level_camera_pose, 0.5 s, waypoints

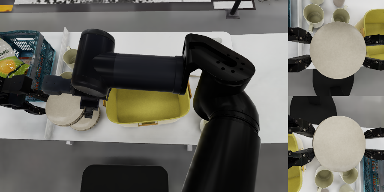R -238 663 202, -32 95 1, 5 1 100, 31. L -408 661 213, 32 95 -1, -3 0 -100, 31. Camera 845, -5 94 35, 100 5 0
R440666301468595501505501600031 L398665303532595499497500400031

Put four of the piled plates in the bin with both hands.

R452663304467594500500500600030 L414662305534594500499500400030
